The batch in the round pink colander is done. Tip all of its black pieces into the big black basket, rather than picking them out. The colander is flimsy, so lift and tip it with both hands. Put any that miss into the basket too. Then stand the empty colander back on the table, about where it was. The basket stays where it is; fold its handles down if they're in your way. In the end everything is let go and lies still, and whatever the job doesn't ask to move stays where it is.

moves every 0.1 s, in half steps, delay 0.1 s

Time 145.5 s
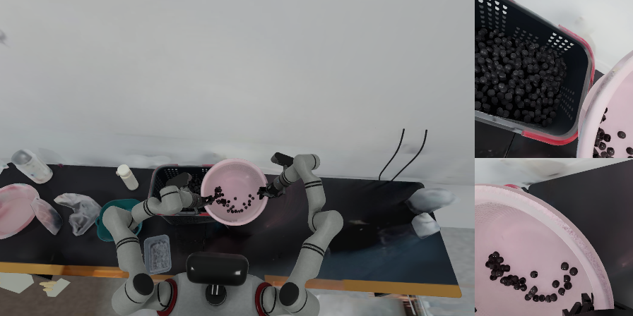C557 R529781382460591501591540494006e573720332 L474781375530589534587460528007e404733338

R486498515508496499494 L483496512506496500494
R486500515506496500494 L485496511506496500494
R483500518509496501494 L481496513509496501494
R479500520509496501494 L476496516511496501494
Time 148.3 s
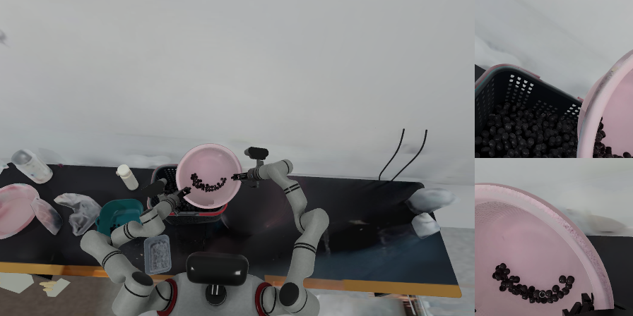C557 R500782407451581532587544523005e564729335 L446782394518569570587456521006e385746319

R477504518511498501494 L473502515509498501494
R477504518511498503494 L474502517509498503494
R477504518511498503495 L474502517509498503494
R477504518509498501494 L474504517509496501494
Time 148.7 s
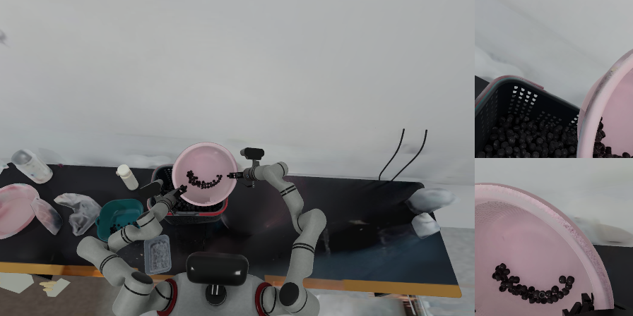C557 R495783411449578537586544526005e563731335 L441783397516565574588457519006e383748314

R484502514506498500495 L481504513506498500494
R483502512509498501495 L479502513507498502494
R480502515511498501495 L476502516509498503494
R476506516511498501495 L472504518509498503494
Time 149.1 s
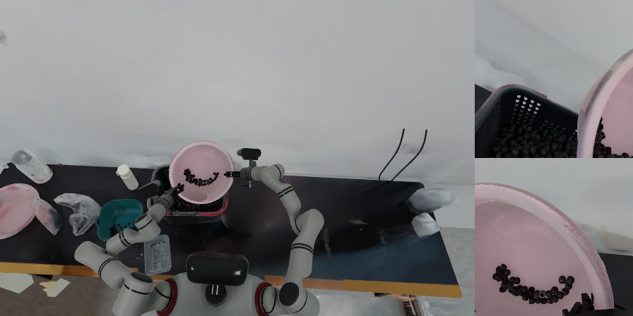C557 R491784414448575541585543529005e561733335 L438784399514561578589457517006e381750310

R474504517509498503495 L470504518509498501494
R474504517509498503495 L470504518509498501494e496522470
R476504516509500503495 L472504518509498501494e500524468
R476504516511498503495 L471504516511496501494
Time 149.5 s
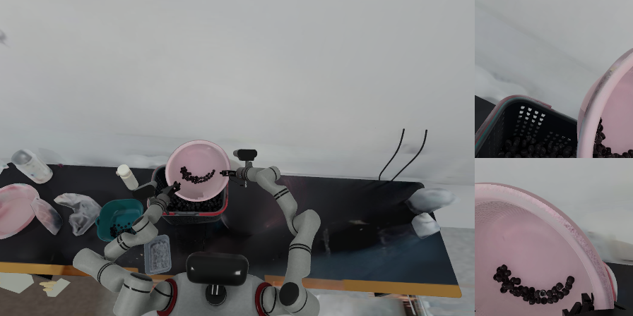C557 R486785417446571546584543533005e559736335 L432785403513555582590458514006e380754304

R481502513509498501495 L477502514509496501494
R481504513506500500495 L477504514507498502495
R477504514509500501495 L472502518509500503495
R473502515511498503495 L468502519509498503495
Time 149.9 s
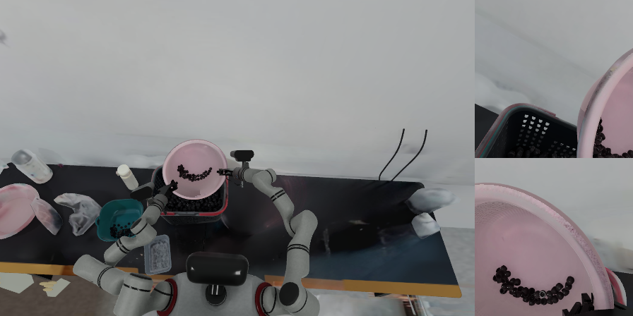C557 R483786420446568550584542535005e557738335 L429786405512551585590458513006e380757300

R473504515511498503495 L470504518509498503495
R474504517511498503495 L470504518509498503495
R473506515509498503495 L470506516509498503495e513528470
R473504515509500503495 L470504518511498503495e517532469
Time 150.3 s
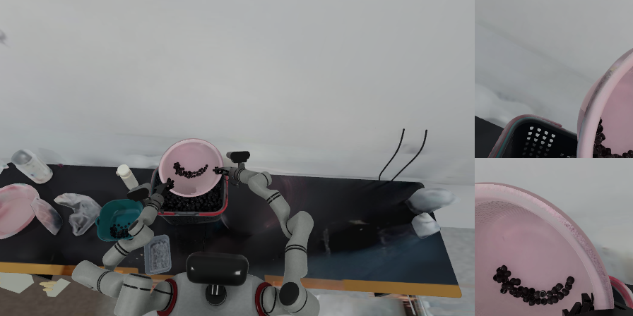C557 R478787423444563554583541538005e554740335 L424786408511546588591459510006e380759295

R480500511509500501495 L475504513508498499494
R485492513516498503495 L482494516516498503494
R489486518525498506495 L486486521523498507495
R494488515528500508495 L487486519528498508495e571570453
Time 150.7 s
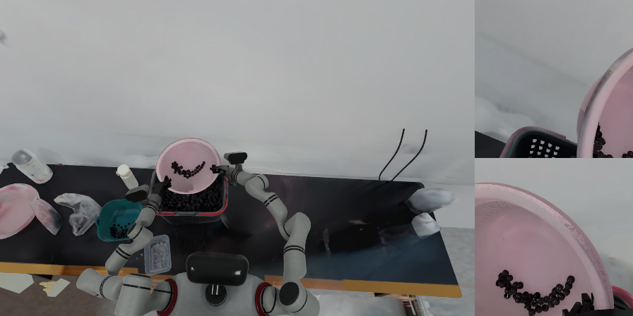C557 R475787427443556560582539542005e553744334 L421786411510537592592461506006e385765290

R495488510528500508495 L488488515528498508495e594578448
R494488506530498507495 L488490508528496501494
R495488504530498509495 L489490506528498503494
R497490499528498510495 L492490501529498505494
